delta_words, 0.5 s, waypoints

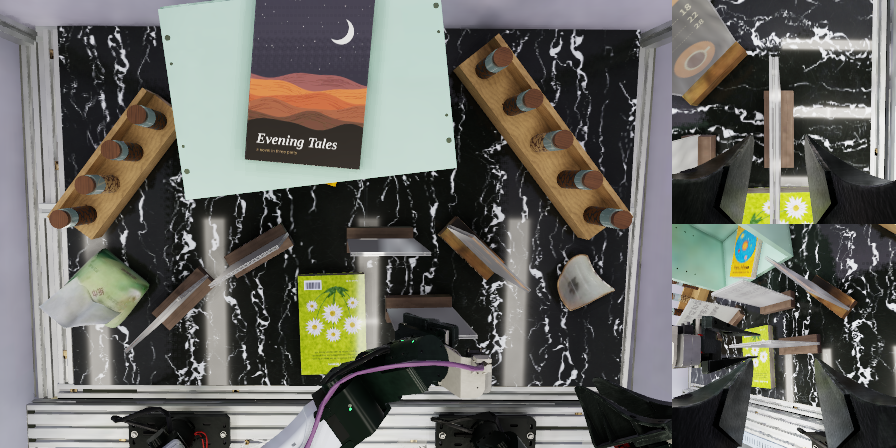R 364 683 -294, -35 48 81, 78 62 -3, 51. L 169 827 -265, 75 66 -1, 0 -2 -100, 42. Camera 1006, 1 100 -10, 100 -1 0

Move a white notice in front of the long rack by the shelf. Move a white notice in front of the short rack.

R left 43 down 16 away 47 tipaway 10 ccw 27 tipright 8 open 1 L left 88 up 76 away 20 ccw 3 close 1
